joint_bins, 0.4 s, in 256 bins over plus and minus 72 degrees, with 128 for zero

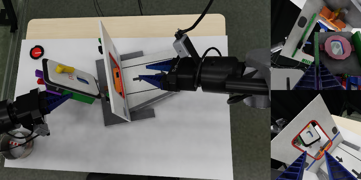R joints -52 -68 89 -76 -10 -55 -14, 345 -142 212, 18 94 -28, 77 -31 -56, 45. L joints 8 34 -14 -95 121 54 -13, 282 80 195, 35 -91 -23, 74 42 -52, 8. Camera 155 -203 856, 21 13 -97, 3 -99 -13

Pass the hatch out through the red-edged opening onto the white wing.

145 131 123 125 110 131 127 102 134 123 129 128 137 123 115 0
